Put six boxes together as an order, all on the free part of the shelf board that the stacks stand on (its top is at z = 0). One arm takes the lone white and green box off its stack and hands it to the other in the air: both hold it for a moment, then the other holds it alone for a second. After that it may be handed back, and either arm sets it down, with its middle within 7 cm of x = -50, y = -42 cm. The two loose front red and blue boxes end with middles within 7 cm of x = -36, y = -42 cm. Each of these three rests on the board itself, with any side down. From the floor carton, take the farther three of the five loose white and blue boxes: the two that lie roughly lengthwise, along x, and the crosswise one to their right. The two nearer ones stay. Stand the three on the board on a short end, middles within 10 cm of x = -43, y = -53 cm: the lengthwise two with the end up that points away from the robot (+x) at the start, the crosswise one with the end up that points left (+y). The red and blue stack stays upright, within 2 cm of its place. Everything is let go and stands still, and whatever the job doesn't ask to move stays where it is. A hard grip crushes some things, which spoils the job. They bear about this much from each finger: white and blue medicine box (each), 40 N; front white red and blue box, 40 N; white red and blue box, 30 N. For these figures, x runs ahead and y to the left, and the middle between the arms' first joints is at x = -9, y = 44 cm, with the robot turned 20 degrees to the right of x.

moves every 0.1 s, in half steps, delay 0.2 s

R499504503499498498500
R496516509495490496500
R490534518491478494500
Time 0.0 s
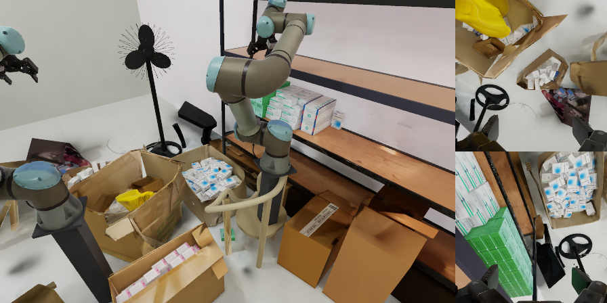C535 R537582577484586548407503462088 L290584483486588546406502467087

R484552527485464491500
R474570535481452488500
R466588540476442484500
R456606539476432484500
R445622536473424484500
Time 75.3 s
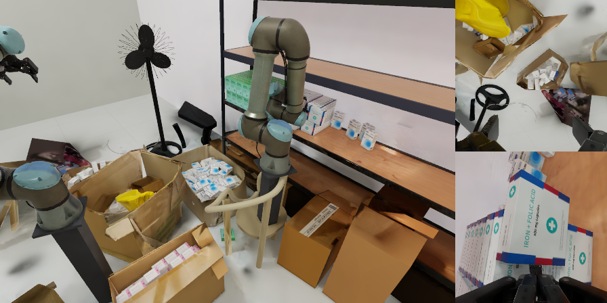C535 R616656570575557534460579453000 L290584483486588546406502467087

R491470505
R487480513
R482492520
R479500527
R479502527
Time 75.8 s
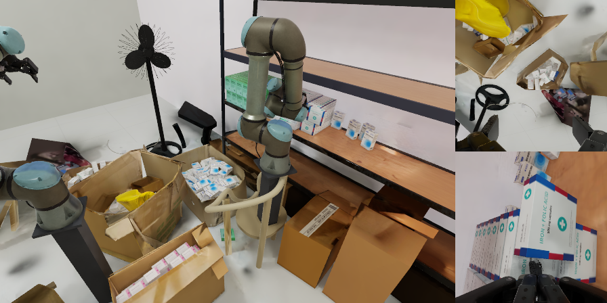C535 R615650571575557534460579453000 L290584483486588546406502467087

R479500527
R479502527
R481502526
R496502524
R512502523
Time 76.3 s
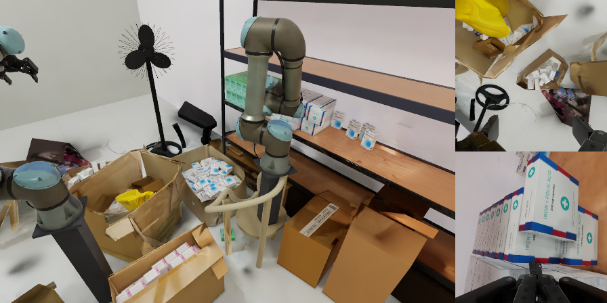C535 R610650577575557534460579453000 L290584483486588546406502467087

R525502522
R525502522
R518500515
R516502499
R518500484
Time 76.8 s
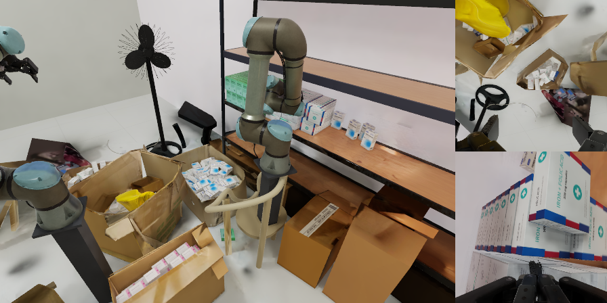C535 R613651582575557534460579453000 L290584483486588546406502467087

R522502475
R521498473
R517500478
R509498488
R502500496
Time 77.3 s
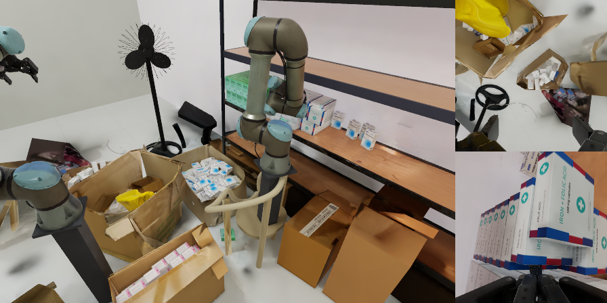C535 R617651579575557534460579453000 L290584483486588546406502467087

R494498506
R487496513
R478492506
R475488494
R474484485
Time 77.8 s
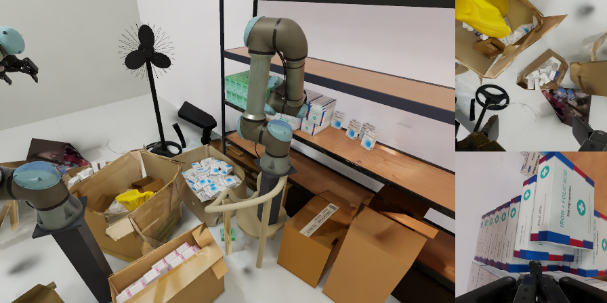C535 R617650579575557534460579453000 L290584483486588546406502467087

R475486487
R475486487
R478488488
R482490490
R485492491
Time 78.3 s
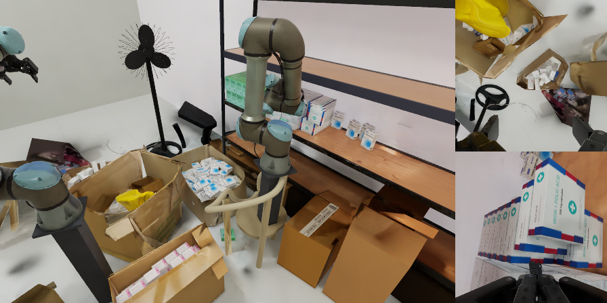C535 R611647577575557534460579453000 L290584483486588546406502467087

R486494492
R486492492
R487494494
R489494493
R489496493
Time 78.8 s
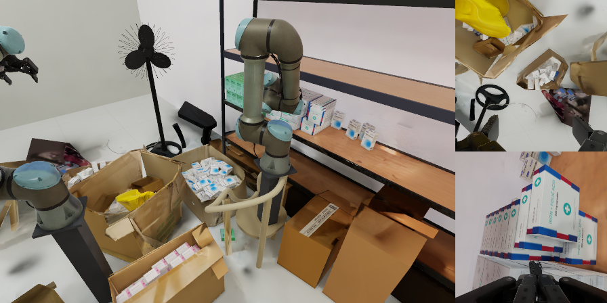C535 R608645575575557534460579453000 L290584483486588546406502467087

R490496495
R490496495
R492496495
R492496495
R493496497
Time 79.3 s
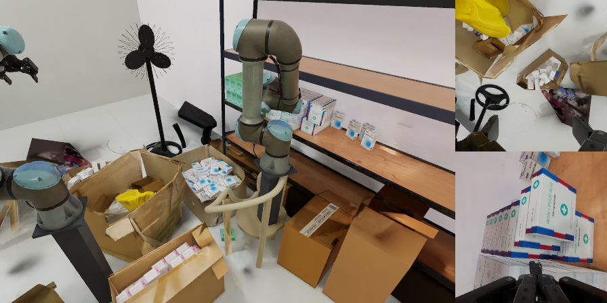C535 R606644574575557534460579453000 L290584483486588546406502467087

R493498497
R493498497
R493498497
R495498496
R495498496
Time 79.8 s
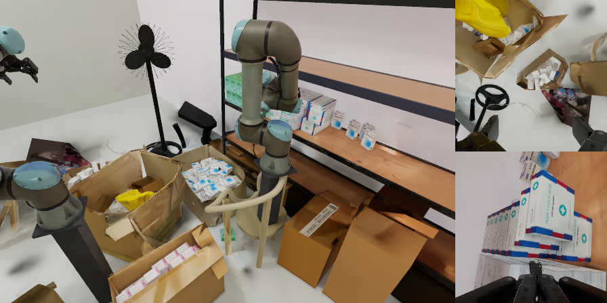C535 R605643573575557534460579453000 L290584483486588546406502467087

R495500496
R493498497
R496498498
R494498499
R496498498
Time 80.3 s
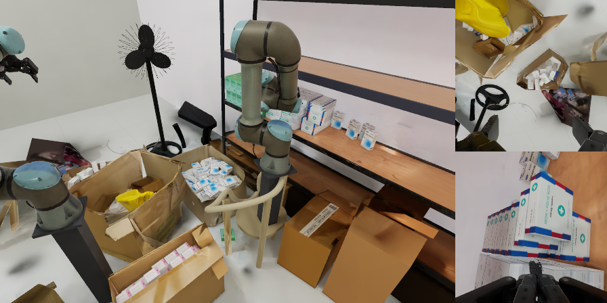C535 R604642572575557534460579453000 L290584483486588546406502467087

R493498497
R496498498
hold
hold
hold
